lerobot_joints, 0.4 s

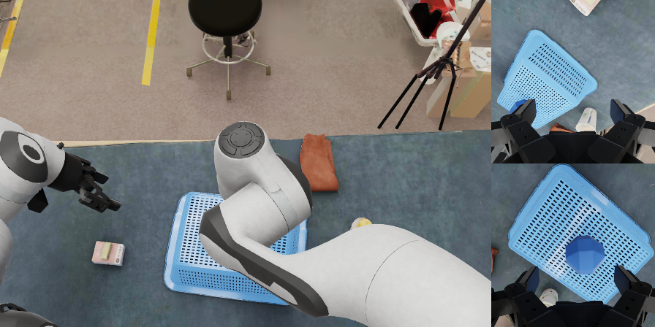R joints 30 -11 9 -140 2 129 141, 357 41 243, 0 0 -100, -52 85 0, 85. L joints -16 -11 40 -139 -23 117 -135, 412 334 237, 0 -50 -86, 81 51 -30, 85. Camera 42 30 1137, 44 1 -90, 0 -100 -1
{"right_j1.pos": 29.9, "right_j2.pos": -10.6, "right_j3.pos": 8.9, "right_j4.pos": -139.7, "right_j5.pos": 2.4, "right_j6.pos": 129.0, "right_j7.pos": 140.6, "right_grip.pos": 100, "left_j1.pos": -16.2, "left_j2.pos": -10.8, "left_j3.pos": 40.1, "left_j4.pos": -139.5, "left_j5.pos": -23.3, "left_j6.pos": 116.8, "left_j7.pos": -134.5, "left_grip.pos": 100}

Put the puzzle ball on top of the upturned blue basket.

{"done": true}
